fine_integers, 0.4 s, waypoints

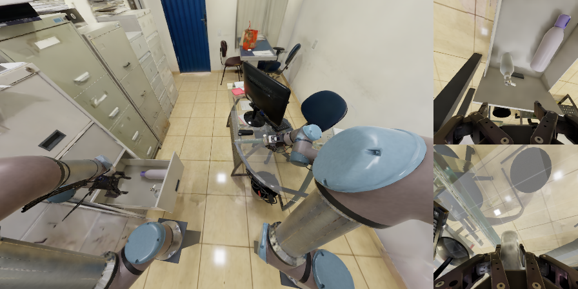R 597 -229 78, 38 36 -85, -89 39 -24, 37. L 222 642 30, 19 -54 -82, 94 34 0, 87. Camera 57 26 771, 58 12 -80, 13 -99 -5
59682,-22903,7848,-14846,21230,1036,3652,22242,64211,3014,14998,21311,-4714,8718

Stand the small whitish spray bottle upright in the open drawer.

56953,-12921,11130,-11730,20228,5313,5,22277,64167,3042,15027,21420,-4766,8745
